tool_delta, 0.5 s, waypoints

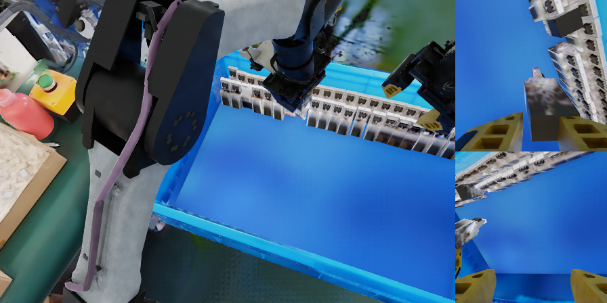R 214 492 312, -29 94 18, 69 34 -64, 56. L 55 553 389, 10 99 11, 69 -15 71, 24. Camera 745, -13 88 45, 99 14 0

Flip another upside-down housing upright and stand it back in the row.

R499488504505490616501 L480505482498467463476
